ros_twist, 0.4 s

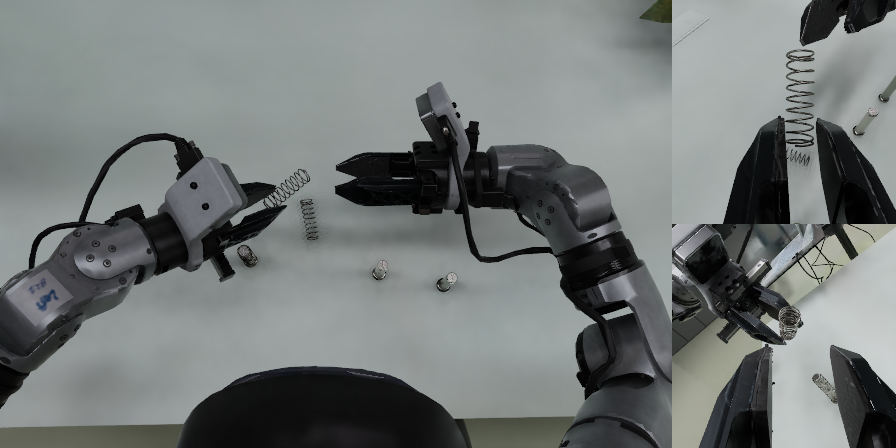R 281 -4 174, -1 100 -1, 78 0 -62, 31. L 262 70 162, 47 -75 -47, -85 -52 -2, 17. Camera 99 7 718, 24 0 -97, 0 -100 0

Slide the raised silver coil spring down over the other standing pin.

right_twist: {linear: {x: -0.002, y: 0.028, z: 0.005}, angular: {x: -0.02, y: 0.00, z: 0.00}}
right_gripper: {position: 0.032}
left_twist: {linear: {x: 0.000, y: 0.001, z: -0.001}, angular: {x: 0.00, y: 0.00, z: 0.00}}
left_gripper: {position: 0.000}
